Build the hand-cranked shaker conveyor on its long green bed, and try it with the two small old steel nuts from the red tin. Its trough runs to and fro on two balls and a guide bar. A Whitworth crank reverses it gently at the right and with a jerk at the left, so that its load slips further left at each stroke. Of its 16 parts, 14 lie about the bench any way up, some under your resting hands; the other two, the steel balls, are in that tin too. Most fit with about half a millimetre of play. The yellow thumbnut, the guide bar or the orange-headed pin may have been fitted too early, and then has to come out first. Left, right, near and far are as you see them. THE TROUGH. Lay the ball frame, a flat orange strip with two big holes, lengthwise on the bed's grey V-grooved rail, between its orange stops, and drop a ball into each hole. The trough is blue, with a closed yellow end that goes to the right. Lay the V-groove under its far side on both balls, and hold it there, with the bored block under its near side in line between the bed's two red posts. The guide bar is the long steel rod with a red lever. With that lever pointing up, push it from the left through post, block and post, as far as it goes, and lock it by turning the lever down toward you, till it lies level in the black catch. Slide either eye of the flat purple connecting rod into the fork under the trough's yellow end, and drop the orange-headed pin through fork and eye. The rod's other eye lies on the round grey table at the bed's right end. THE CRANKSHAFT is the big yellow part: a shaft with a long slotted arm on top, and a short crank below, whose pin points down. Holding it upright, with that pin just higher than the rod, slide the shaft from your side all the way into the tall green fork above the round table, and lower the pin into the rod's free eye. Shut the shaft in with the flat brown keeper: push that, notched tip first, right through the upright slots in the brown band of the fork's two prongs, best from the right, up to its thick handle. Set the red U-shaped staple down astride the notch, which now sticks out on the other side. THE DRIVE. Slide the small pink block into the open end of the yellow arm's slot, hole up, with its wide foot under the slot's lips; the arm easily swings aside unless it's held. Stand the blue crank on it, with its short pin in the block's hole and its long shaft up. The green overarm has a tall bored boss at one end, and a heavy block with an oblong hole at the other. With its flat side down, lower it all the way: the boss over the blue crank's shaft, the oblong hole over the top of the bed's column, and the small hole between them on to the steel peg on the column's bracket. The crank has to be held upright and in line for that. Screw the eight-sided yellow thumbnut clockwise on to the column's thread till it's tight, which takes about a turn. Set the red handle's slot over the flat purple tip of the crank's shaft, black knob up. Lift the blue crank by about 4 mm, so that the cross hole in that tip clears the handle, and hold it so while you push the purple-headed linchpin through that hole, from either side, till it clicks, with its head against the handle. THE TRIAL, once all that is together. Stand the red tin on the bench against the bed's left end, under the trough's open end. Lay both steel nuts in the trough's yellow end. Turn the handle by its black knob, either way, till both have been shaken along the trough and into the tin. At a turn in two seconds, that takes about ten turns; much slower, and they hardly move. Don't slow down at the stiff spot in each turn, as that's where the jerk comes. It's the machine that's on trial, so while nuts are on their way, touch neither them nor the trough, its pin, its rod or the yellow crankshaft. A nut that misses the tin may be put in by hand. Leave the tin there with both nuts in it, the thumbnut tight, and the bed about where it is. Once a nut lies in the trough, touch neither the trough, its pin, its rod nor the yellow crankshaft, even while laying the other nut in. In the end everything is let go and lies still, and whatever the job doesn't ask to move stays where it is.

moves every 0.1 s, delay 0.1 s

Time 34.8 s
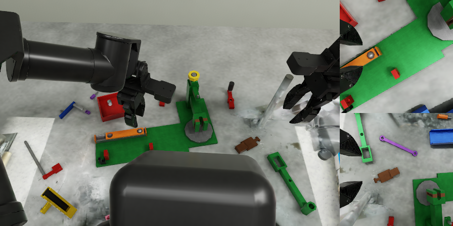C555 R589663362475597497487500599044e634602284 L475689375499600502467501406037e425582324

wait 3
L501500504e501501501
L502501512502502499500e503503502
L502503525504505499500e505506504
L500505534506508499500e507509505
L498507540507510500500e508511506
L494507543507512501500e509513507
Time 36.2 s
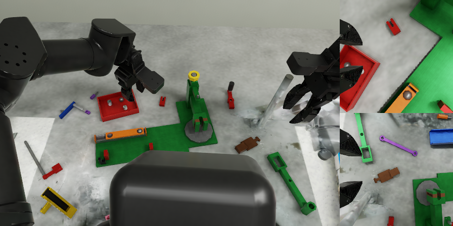C555 R589663362475597497487500599044e634602284 L470692406499598520434514426037e431591328

L471511517501514510500e510515505
L471510511500512510500e509513504
L473508508499509509500e507511503
L480506504499507507500e506510502
L487504502499504504500e503506501
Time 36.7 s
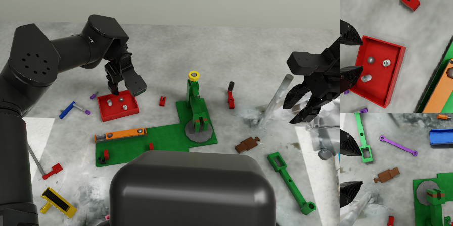C555 R589663362475597497487500599044e634602284 L457695414488597522419503442037e435597330

L495503500e502503501
L498502500
L500502500
L501502500
L501502500
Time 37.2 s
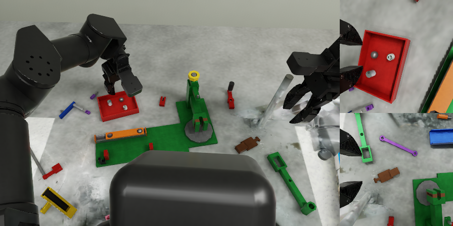C555 R589663362475597497487500599044e634602284 L454696414486597522417501444037e436598330

hold
hold
hold
L501511499
L502521498
L500528497
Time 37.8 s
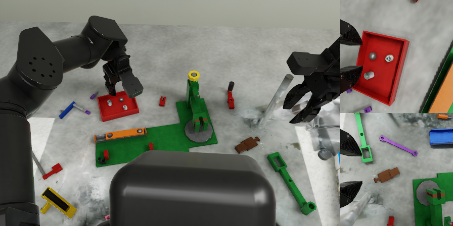C555 R589663362475597497487500599044e634602284 L455699414487597522417501444037e437600330

L498527500
L497522502
L497517502
L498509501500500501471
L499503500500500501471
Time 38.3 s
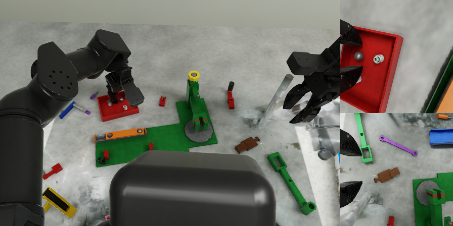C555 R589663362475597497487500599044e634602284 L454709414486597522417501444034e441608331

L499500501500500500478
L499499501500500500492
L500500501501500500492
L501500500500500500492
L500491499
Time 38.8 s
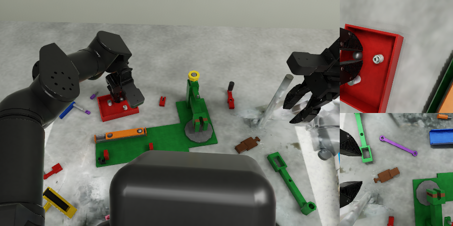C555 R589663362475597497487500599044e634602284 L454710415486597522417501444017e441608330

L499483500
L500471502
L500465502
L501476503e488487498
L501490503e493497498
